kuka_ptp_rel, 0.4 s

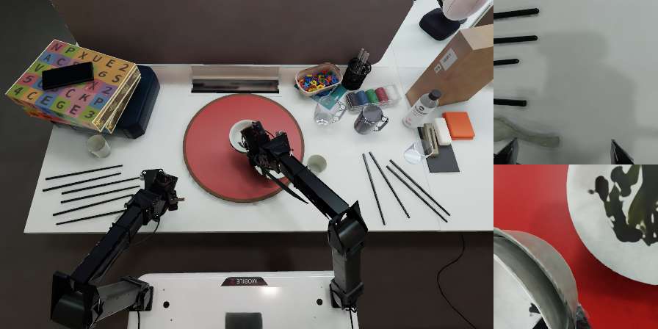R joints 34 116 99 -43 10 103, 437 -39 127, 48 15 -87, -82 -27 -50, 13. L joints -20 79 51 -45 -24 -24, 282 275 89, 35 30 -89, 18 -95 -25, 57. Camera 3 1 1024, 39 -2 -92, -2 -100 1

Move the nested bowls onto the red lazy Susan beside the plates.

R: PTP_REL {A1 -0.85, A2 13.10, A3 15.10, A4 -1.90, A5 -0.44, A6 -0.74}
R: GRIP(0.0)
L: PTP_REL {A1 7.70, A2 4.21, A3 1.44, A4 1.63, A5 -0.77, A6 -9.13}
L: GRIP(57.5)
